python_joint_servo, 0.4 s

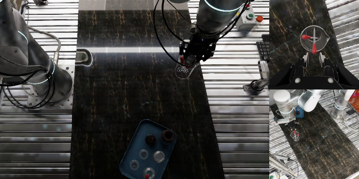R joints 15 -21 0 108 0 39 -56, 583 45 165, 0 0 -100, 95 -31 0, 27. Camera 374 -344 837, -1 37 -93, 100 0 -1
arm.servo_j([0.254, -0.362, 0.005, 1.894, -0.009, 0.674, -0.981])
arm.gripper.move(0.027)

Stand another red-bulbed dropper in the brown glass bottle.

arm.servo_j([0.255, -0.394, 0.004, 1.922, -0.010, 0.734, -0.979])
arm.gripper.move(0.026)
